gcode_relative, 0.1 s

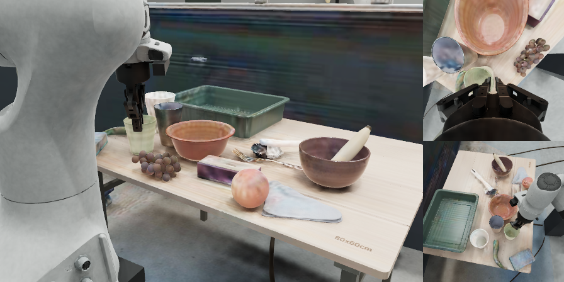R 397 204 90, 12 7 -99, -86 -48 -14, 12. Camera -266 -377 363, 81 47 -35, 50 -87 0

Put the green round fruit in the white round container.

G91 G1 X0.0 Y0.0 Z0.0 A0.0 B0.0 C0.0 S0.0
